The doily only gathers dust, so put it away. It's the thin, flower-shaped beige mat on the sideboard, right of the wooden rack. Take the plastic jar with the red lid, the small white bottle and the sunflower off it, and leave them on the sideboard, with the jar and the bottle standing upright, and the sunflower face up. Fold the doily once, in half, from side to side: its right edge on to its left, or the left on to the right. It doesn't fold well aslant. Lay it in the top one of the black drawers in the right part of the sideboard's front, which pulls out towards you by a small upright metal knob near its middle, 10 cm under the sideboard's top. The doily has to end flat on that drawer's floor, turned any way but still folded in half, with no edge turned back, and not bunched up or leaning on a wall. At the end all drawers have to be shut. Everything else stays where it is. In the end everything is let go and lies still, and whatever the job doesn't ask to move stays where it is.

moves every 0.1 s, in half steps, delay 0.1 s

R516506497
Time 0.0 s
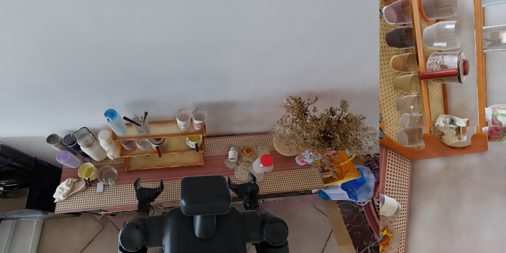C564 R567770317480528594598501520107e586725184 L452771310507529595600502492107e448725177

R534512496
R555522491e558484509
R567526490e575478512
R561528487
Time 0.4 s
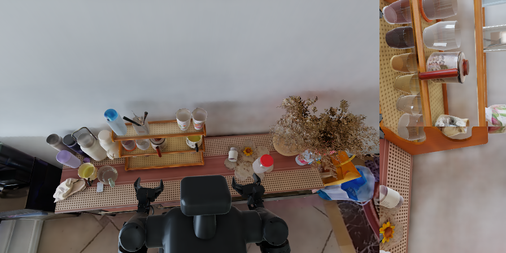C564 R576772316480527594598502520107e593724185 L452771310507529595600502492107e448725177

R562528494
R568526498496500498500e549488517
R572526502e555488519
R544516501
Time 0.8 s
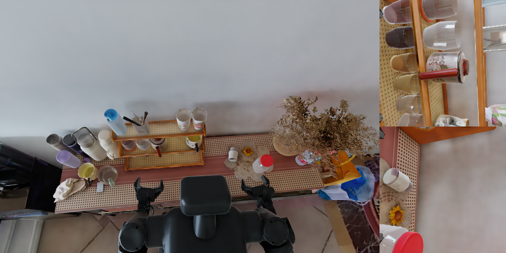C564 R588777315480529594598502520107e600722188 L452771310507529595600502492107e448725177

R546518507494500498500
R557518517492502498500
R569520524492502496500
R543512517
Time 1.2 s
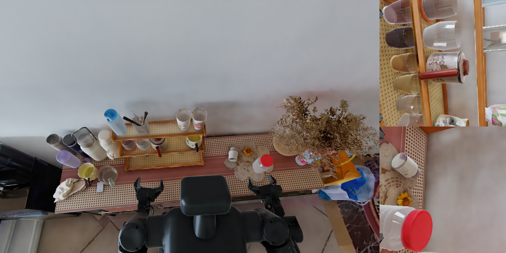C564 R598781317481533592598502519107e607722191 L452771310507529595600502492107e448725177

R537510518496500496500
R539512520492500498500
R541508522494500496500
R533506518496500498500
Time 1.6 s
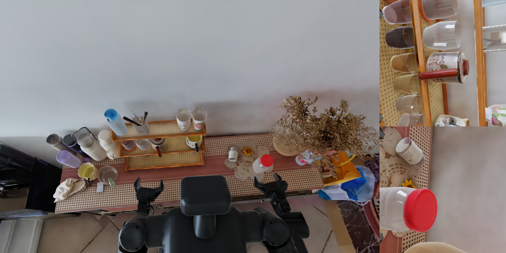C564 R607784321482538591598501519107e611723195 L452771310507529595600502492107e448725177

R527508514496500498500
R517504511
R514504509498500500500
R514504509
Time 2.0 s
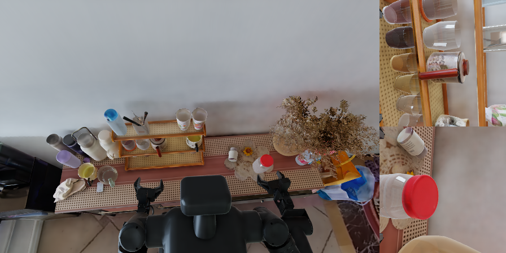C564 R611785323483540590598500519107e614724197 L452771310507529595600502492107e448725177

R516504509496500498500
R514504509
R514502509
R514502507498500500500
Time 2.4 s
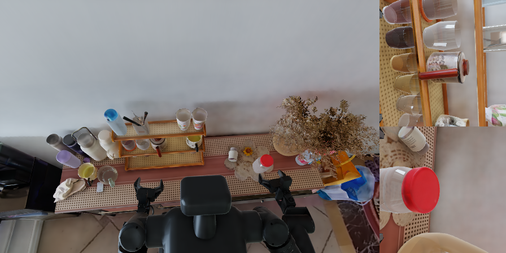C564 R614786324483542589598500519107e616724198 L452771310507529595600502492107e448725177

R508502504
R504500502
hold
hold
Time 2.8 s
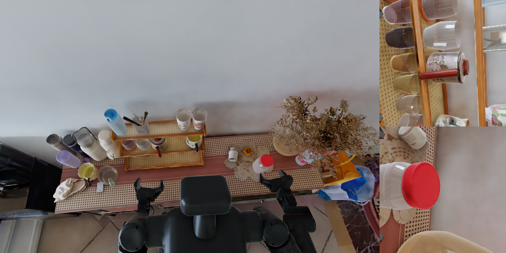C564 R615786325483542589598500519107e617725200 L452771310507529595600502492107e448725177

hold
R495504514
R490510527
R485518543
R485520547
R488512533
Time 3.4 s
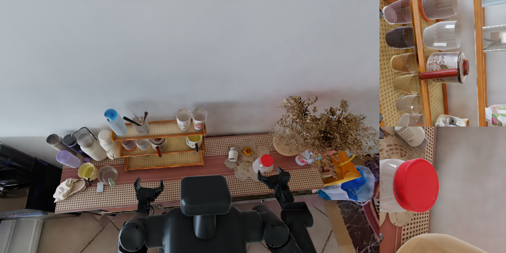C564 R613789332483543589598500519107e618729204 L452771310507529595600502492107e448725177

R492510528
R494514528
R494512528
R495510522
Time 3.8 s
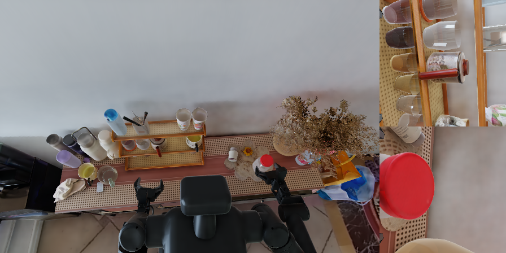C564 R612791337483542589598500519107e619732208 L452771310507529595600502492107e448725177

R497506514
R497506512
R497506512
R495508514
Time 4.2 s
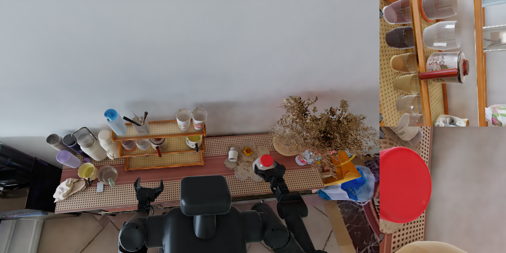C564 R611793340483542589598500519107e620735211 L452771310507529595600502492107e448725177

R497508514
R497506512
R498504508500500500460
R498502504500500500460
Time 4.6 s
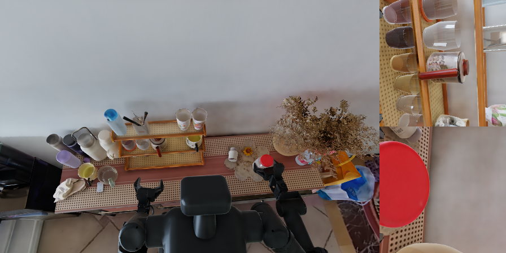C564 R611794342483542589598500519099e620736213 L452771310507529595600502492107e448725177

R500502500500500500467
R500502500500500500487
R500502500500500500492
R500502500500500500492
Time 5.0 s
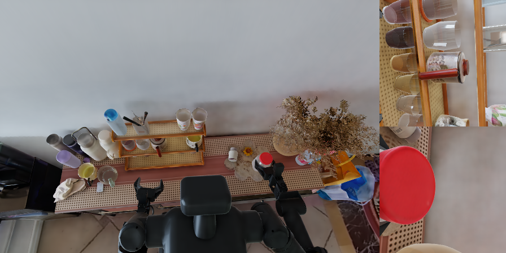C564 R611794342483542589598500519074e620736213 L452771310507529595600502492107e448725177

R500502498500500500492
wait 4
R500482498
R500464500
R472446492500494498490
R445440485502486498490
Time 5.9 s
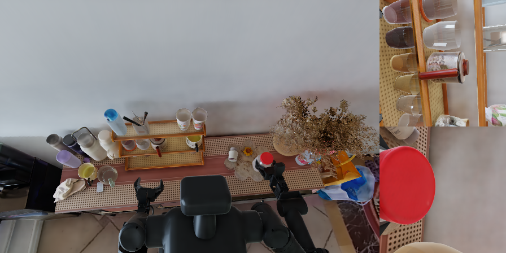C564 R610790341483543589598501519074e621735212 L452771310507529595600502492107e448725177

R429462478502480500490
R429486476500480500490
R427496476500480500490
R451494485502486500490
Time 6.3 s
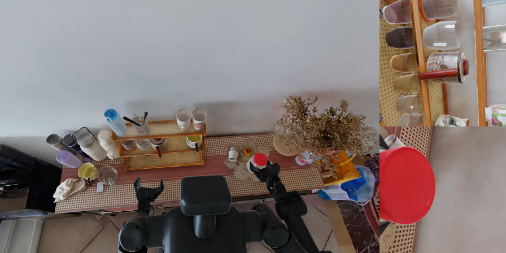C564 R597785337472543586595500531074e622730209 L452771310507529595600502492107e448725177

R453494485500488500490
R437494480500484500490
R425494478502480502490
R453496485502486502490
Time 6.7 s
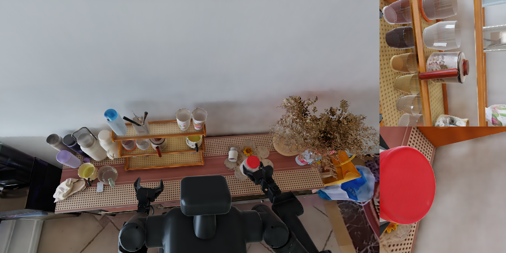C564 R584784332462543582591500542074e623728209 L452771310507529595600502492107e448725177

R453496485500488500490
R437494482500484500490
R423494478502480502490
R451494485502486500490
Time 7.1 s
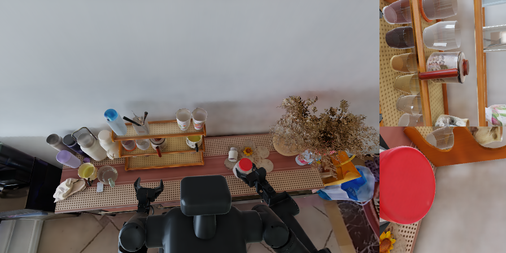C564 R573785328454543577586500551074e624728210 L452771310507529595600502492107e448725177

R451492489502488500490
R437494488502486500490
R423494484500484502490
R450492491502488502490
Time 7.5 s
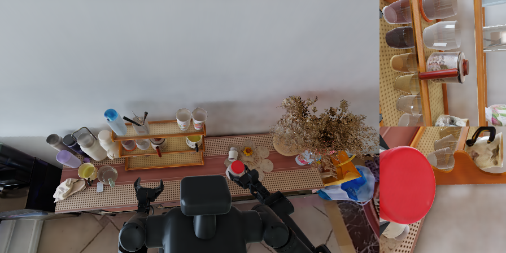C564 R562785325447543573581500559074e625729212 L452771310507529595600502492107e448725177

R450490493502488500490
R436494492502488500490
R422490489502484502490e497526522
R450490495502490502490
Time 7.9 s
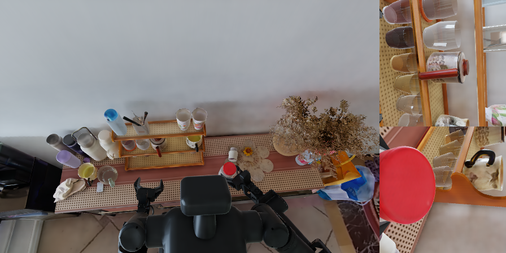C564 R550785323441543568575501566074e626731216 L452771310507529595600502492107e448725177

R450488497502490502490
R436492492502488500490
R422490491504486500490
R450490497502490502490
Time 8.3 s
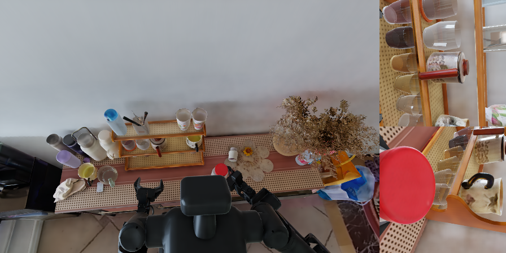C564 R541785321437543564571500570074e625735219 L452771310507529595600502492107e448725177

R450490497502490502490
R436492492502488500490
R422488491502486502490
R450486497502492502490
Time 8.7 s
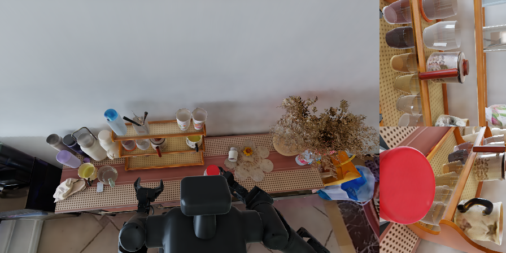C564 R527786318431544558564500577074e622742224 L452771310507529595600502492107e448725177

R450488497504492502490
R436492494502488502490
R422492491502486502490
R452490499502492502490
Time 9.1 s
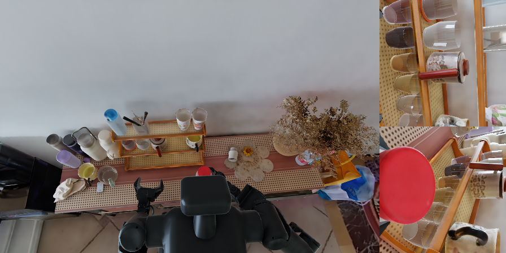C564 R517785317427543553559500580074e619747228 L452771310507529595600502492107e448725177

R450492495502490502490
R438496492502488500490
R432492492502488502490
R452492497502492502490
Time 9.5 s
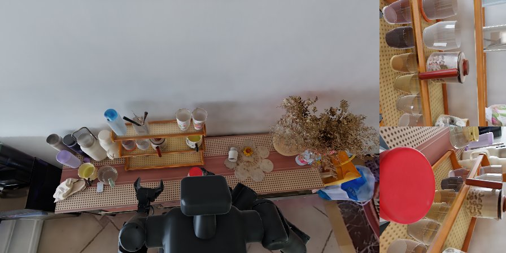C564 R506785315424543548553500585074e614753233 L452771310507529595600502492107e448725177

R472508500
R480522501500496502490
R484524499
R488518501
